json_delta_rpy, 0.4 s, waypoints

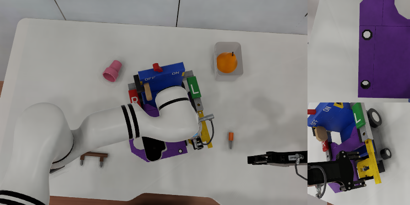R 242 -224 206, 2 71 -71, -2 -71 -71, 17. L 318 -96 122, 6 -25 -97, 97 25 -1, 44. Camera 160 18 920, 30 1 -95, 2 -100 0

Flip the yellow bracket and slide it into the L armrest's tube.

{"right": {"position": {"x": 0.0, "y": 0.1, "z": -0.6}, "rotation": {"roll": 0.0, "pitch": 0.1, "yaw": -0.1}, "grip": 0.28}, "left": {"position": {"x": 9.9, "y": 4.2, "z": 0.0}, "rotation": {"roll": 0.2, "pitch": 0.1, "yaw": 0.2}, "grip": 0.00}}
